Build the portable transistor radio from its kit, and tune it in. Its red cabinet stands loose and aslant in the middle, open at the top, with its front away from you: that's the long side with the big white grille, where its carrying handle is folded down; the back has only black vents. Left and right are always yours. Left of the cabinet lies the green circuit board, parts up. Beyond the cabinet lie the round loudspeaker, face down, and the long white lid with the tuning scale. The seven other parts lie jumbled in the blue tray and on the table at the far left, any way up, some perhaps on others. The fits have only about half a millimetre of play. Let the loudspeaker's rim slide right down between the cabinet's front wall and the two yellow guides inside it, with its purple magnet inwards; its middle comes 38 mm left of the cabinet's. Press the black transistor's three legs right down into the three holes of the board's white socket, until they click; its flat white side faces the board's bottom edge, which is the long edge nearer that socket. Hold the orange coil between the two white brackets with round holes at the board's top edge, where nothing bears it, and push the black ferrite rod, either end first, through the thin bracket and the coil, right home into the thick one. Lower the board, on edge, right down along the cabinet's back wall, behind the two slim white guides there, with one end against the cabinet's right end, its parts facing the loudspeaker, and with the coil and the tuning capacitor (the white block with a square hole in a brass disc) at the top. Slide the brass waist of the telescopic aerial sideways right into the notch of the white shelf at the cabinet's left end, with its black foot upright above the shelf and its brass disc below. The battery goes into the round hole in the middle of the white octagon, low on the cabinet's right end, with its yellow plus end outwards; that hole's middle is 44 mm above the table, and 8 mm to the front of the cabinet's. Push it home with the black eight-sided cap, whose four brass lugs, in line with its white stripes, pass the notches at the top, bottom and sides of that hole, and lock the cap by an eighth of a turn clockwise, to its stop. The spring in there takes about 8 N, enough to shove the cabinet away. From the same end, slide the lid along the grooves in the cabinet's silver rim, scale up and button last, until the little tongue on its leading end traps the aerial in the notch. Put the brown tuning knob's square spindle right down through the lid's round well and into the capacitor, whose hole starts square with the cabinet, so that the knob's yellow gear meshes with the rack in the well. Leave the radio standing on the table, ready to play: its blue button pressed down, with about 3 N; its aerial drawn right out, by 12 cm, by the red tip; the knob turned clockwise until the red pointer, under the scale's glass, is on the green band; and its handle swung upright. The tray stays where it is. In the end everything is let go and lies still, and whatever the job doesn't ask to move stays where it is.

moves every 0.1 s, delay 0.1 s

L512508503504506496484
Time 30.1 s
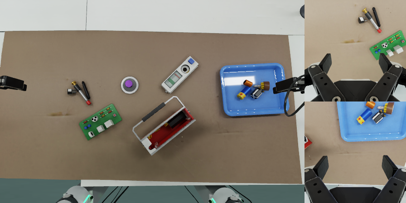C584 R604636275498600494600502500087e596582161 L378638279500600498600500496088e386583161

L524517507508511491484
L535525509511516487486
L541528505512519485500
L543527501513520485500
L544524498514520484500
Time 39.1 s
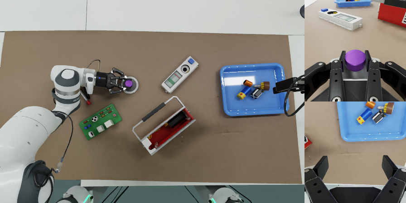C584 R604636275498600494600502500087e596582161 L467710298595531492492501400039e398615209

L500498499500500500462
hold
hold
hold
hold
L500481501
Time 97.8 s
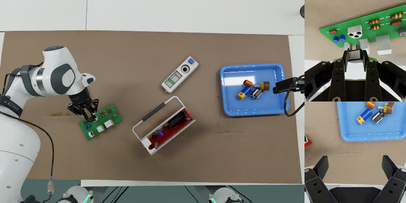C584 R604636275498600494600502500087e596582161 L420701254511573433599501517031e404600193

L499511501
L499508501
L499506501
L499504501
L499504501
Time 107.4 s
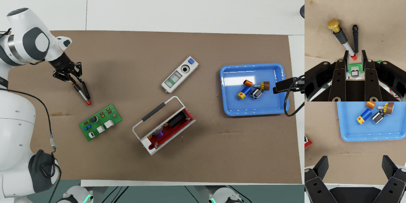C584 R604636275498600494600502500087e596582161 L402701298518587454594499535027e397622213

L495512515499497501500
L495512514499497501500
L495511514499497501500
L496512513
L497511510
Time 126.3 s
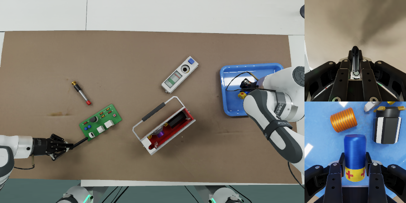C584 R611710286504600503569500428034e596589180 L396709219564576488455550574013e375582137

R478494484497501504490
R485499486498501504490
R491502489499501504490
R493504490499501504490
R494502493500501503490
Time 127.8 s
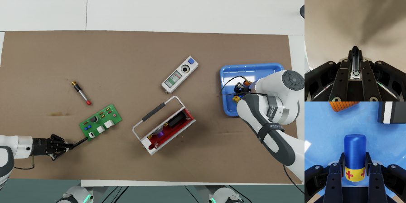C584 R606714282503600500569498427034e595589180 L395709219564576488455550574013e375582137

R495500501
R497500501
hold
hold
R502500500
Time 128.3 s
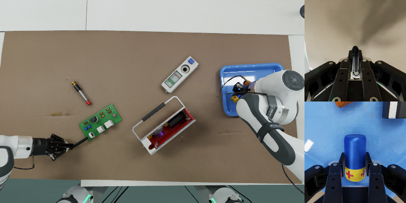C584 R604714282500600500568500427034e595589180 L395709219564576488455550574013e375582137

R502500500
hold
hold
hold
hold
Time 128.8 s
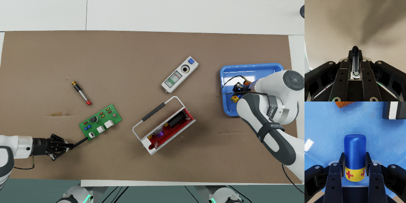C584 R604714282500600500569500427034e595589180 L395709219564576488455550574013e375582137

hold
hold
hold
hold
R500500500500500500514
R500500500500500500514
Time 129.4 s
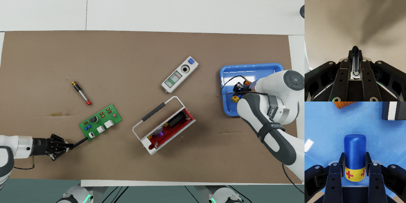C584 R604714282500600500568500427034e595589180 L396709219564576488455550574013e375582137

R500500500500500500514
R500500500500500500508
hold
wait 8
R500488500
R500474500
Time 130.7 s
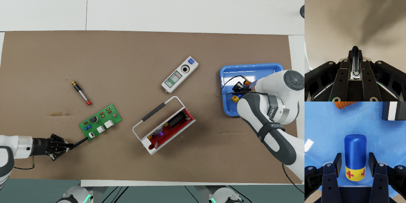C584 R604714282500600500568500427048e595589179 L396709219564576488455549574013e375582137

R500460500
R500449499
R503457499501492500500
R506470499501484500500
R509485500501478499500
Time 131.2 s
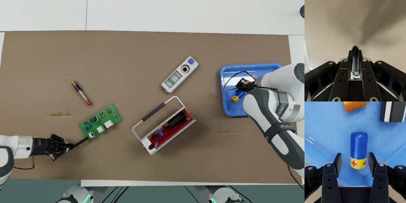C584 R604703284499600500571500430048e595588177 L396709219564576488455549574013e375582137

R510495501501476499500
R510498503500475499500
R510499506500474498500
R509500508500474498500
R509501510500474498500
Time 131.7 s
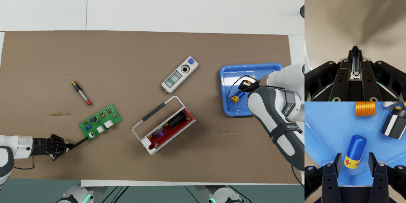C584 R606701285498600500590502455048e596587176 L396709219564576488455549574013e375582137

R510502510500474498500
R510502511500474498500
R510502511500474498500
R509501511500473498500
R509501510500473498500
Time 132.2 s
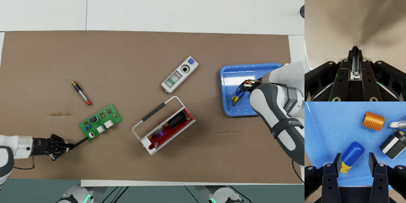C584 R609702287498600500599502488048e597588179 L396709219564576488455549574013e375582137

R509501510500473498500
R510501510500474498500
R510501510500474497500
R510501510500474497500
R510501510500473497500
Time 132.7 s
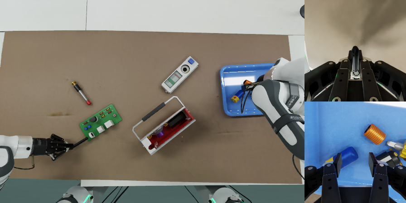C584 R611703290498600501598502522048e598590181 L396709219564576488455549574013e375582137

R510501511500473497500
R511501511500473497500
R511501511500473497500
R511501510500473497500
R511501510500473497500
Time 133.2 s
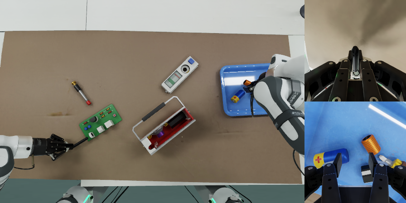C584 R614703294497600501585502553048e599591184 L396709219564576488455549574013e375582137

R511501510500473496500
R511501510499474496500
R511501510499474496500
R509501508499481496500
R510501508500481497500
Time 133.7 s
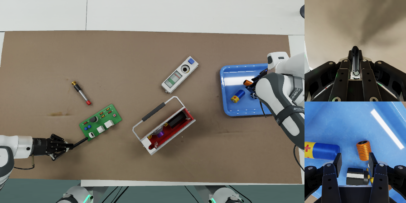C584 R616704296497600501563501578048e600593186 L396709219564576488455549574013e375582137

R510501508500480497500
R509500506500483497500
R508499505500489496500
R506499503500494496500
R504499502500497496500
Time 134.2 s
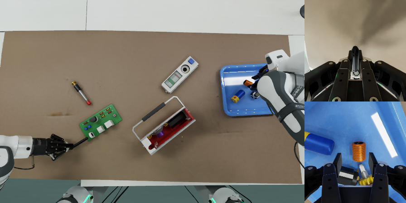C584 R618705298497600501547501588048e602594188 L396709219564576488455549574013e375582137

R504499502500498497500
R504499502500498497500
R504499502
R503499501
hold
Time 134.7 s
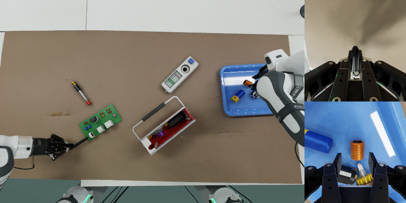C584 R619704299499600501544500590048e602594188 L396709219564576488455549574013e375582137

hold
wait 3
R500508500
R500515500
R501516500
R501517501
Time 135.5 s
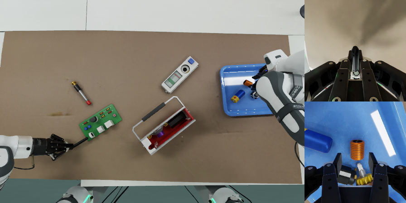C584 R619706298499600500544501590048e602595189 L396709219564576488455549574013e375582137

R501516502
R500514502
R500510501
R500509501
R500508500
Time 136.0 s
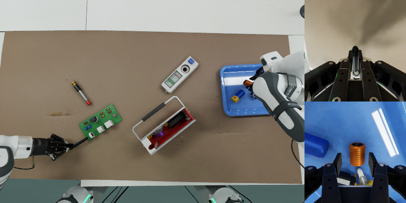C584 R619711298499600499544501590048e602597191 L396709219564576488455549574013e375582137

R500509500
R500510500
R500509500
R500507499
R500504499
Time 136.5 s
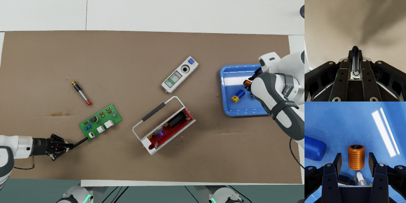C584 R619714299499600499544501590048e603598192 L396709219564576488455549574013e375582137

R500502499
hold
hold
R500501498
R499501497
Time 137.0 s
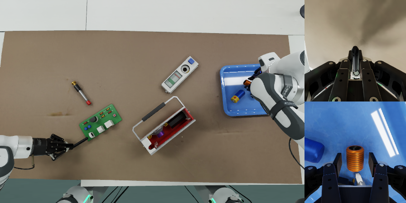C584 R619715299499600500545500590048e603598193 L396709219564576488455549574013e375582137

R499499496
R499498497
R500496497
R500496498
R500496498
R500496498
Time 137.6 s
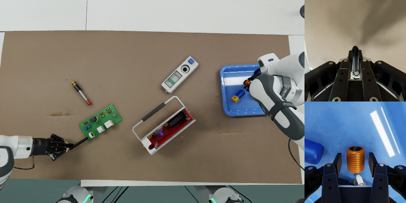C584 R619715299500600501545500589048e603598192 L396709219564576488455549574013e375582137

R500498498
R500499498
hold
hold
hold
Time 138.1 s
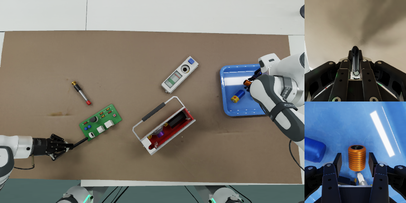C584 R619715299500600501545499589048e603597192 L396709219564576488455549574013e375582137

hold
hold
R500500500499500500460
R500500500499500500460
R500500500499500500460
R500500500499500500471
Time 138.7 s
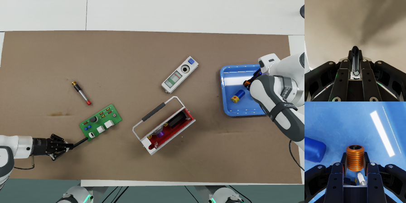C584 R619715298500600501545500589028e603597192 L396709219564576488455549574013e375582137

R500500500499500500472
R500500500499500500472
hold
hold
hold
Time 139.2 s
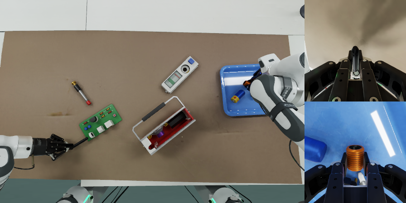C584 R619715298500600500545500589028e603597192 L396709219564576488455549574013e375582137

R500500502
R500480503
R500460503
R500442503
R500430501
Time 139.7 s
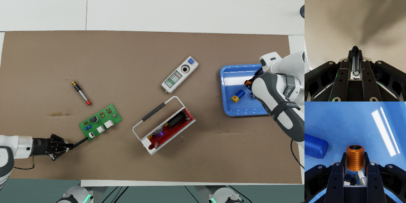C584 R619710299500600499545501589028e602596191 L396709219564576488455549574013e375582137

R499447499
R499468498
R499490498
R499502500
R499505500
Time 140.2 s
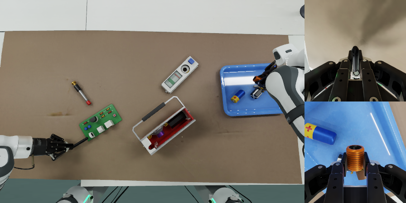C584 R619693299500600500545500589028e601592185 L396709219564576488455549574013e375582137

R499505500
R499505501
R499504501
R499503502
R500502503
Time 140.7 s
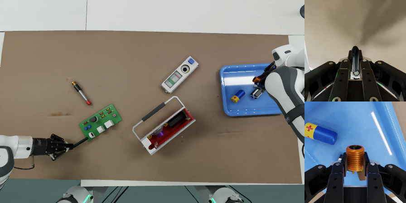C584 R619694298500600499545501589028e601593185 L396709219564576488455549574013e375582137

R500501503
R500500503
hold
hold
hold
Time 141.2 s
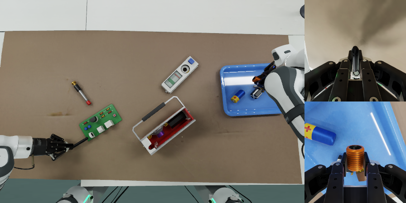C584 R619695299500600500545500589028e601593185 L396709219564576488455549574013e375582137

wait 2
R482486494502498500490
R465473489503496500490
R449459483504495500490
R441449476504494500490
R439447469504494500490
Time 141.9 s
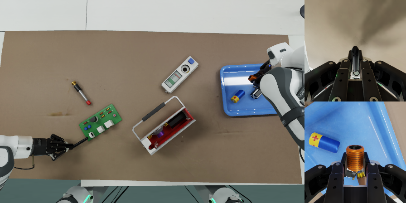C584 R611690299500600503541498591028e599591182 L396709219564576488455549574013e375582137

R440449464504493500490
R446460464503493500490
R452470465503494500490
R456478468502495501490
R458485471502495501490
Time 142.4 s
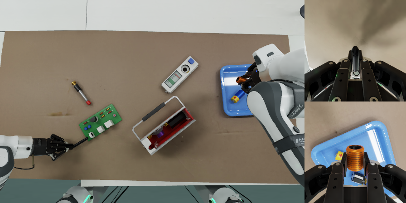C584 R588675293499600509532492594028e594584169 L396709219564576488455549574013e375582137

R456489473503494501490
R454491475504494501490
R453493475505494501490
R453494474505494502490
R454494474505494502490
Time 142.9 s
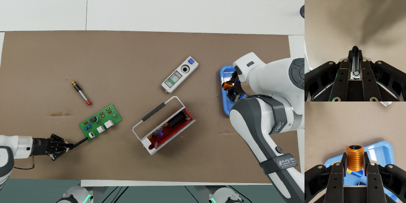C584 R571672287498599513524488596028e591582162 L396709219564576488455549574013e375582137

R455494474505494502490
R455494474505494502490
R454494475505494502490
R454494475505494502490
R455494475505494502490
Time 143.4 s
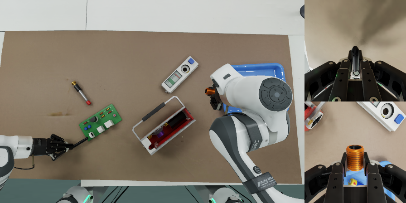C584 R553672281495598518515482597028e589581157 L396709219564576488455549574013e375582137

R455494475505494501490
R471494480503496501490
R471494481504496501490
R470494482504496501490
R463494480505495501490
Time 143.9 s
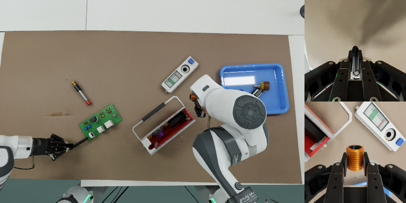C584 R537672276492597522507478597028e587581154 L396709219564576488455549574013e375582137

R458495477505494500490
R457494477505494500490
R459494478506494499490
R460494480506494499490
R460494481506494499490
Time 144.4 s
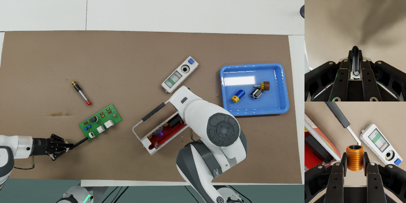C584 R519672270488596526499473596028e586581153 L396709219564576488455549574013e375582137

R460495481506494499490
R459496483506493500490
R458498484506493500490
R457499485505493500490
R455500486505494500490
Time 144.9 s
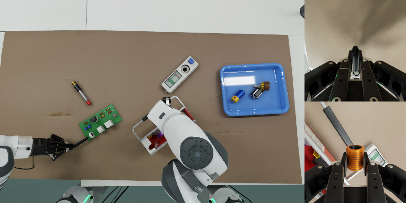C584 R503670263485594532490467594028e584581152 L396709219564576488455549574013e375582137

R453501488505494500490
R451500489505493500490
R450499491504493500490
R449498492504493501490
R448498493504494501490
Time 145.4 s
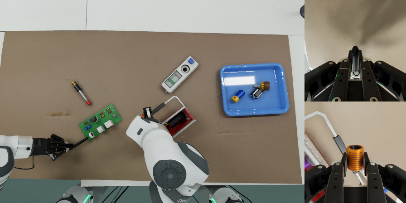C584 R486671256482591536481461590028e581582154 L396709219564576488455549574013e375582137

R448498493504494501490
R447499492504493501490
R447498492504493501490
R447499492504493501490
R447500493504493501490
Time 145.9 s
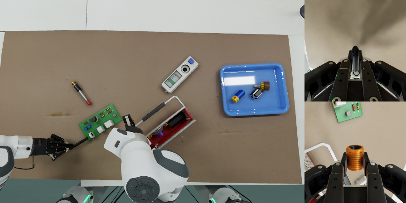C584 R469671250478589540473455585028e577584159 L396709219564576488455549574013e375582137

R446502493504494501490
R447507493504494501490
R448511493504494501490
R449515493504494501490
R451520495504495501490
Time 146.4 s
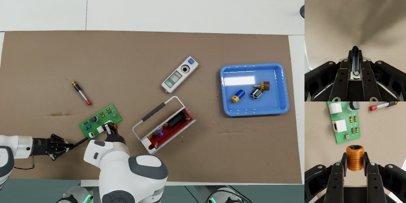C584 R451673244473587542465451580028e570587167 L396709219564576488455549574013e375582137

R453524496504495501490
R456527498503495501490
R458531500503496501490
R460533501503496501490
R463532502504497502490
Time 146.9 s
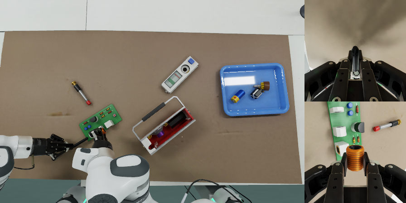C584 R437684239470585543459448575028e562594174 L396709219564576488455549574013e375582137

R471523503503498502490
R475519504503498501490
R478514505503499501490
R480511506504499501490
R481509506503500501490
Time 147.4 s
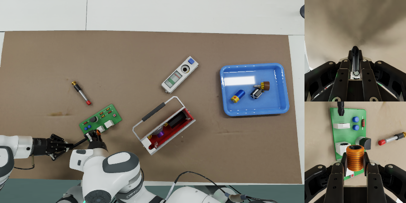C584 R429694237468584543456446572028e555600178 L396709219564576488455549574013e375582137

R483508506503500501490
R485506507
R486505507503500501490
R487505507
R488504507
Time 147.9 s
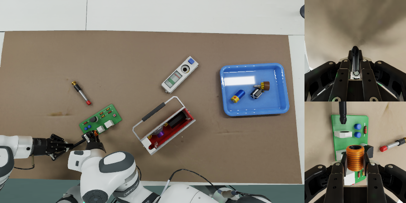C584 R425698236467584544455445571028e551604179 L396709219564576488455549574013e375582137

R488504507
R490502508
R491500508
R493498509
R494497509
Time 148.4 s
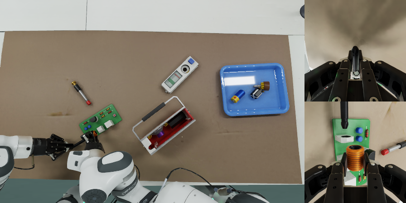C584 R423700236467584544455445571028e550605180 L396709219564576488455549574013e375582137

R494497509
R495497509
R495498507
R496499505
R498500502
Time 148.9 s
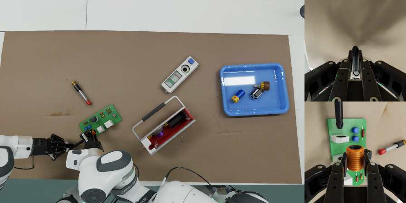C584 R422700238466583545456444570028e549606180 L396709219564576488455549574013e375582137

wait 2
R502499500
R502499500
R502499500
R502499500
R502499500
R502499500
R502499500
R502499500
hold
R502502499
R502505499
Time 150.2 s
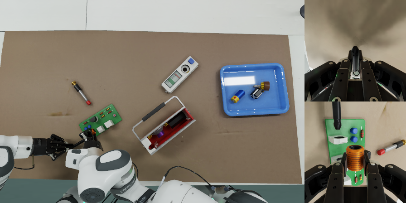C584 R421700238466582546456444570028e548607180 L396709219564576488455549574013e375582137

R502506499
R502509498
R503512497
R503513497
R502512497
R501509497
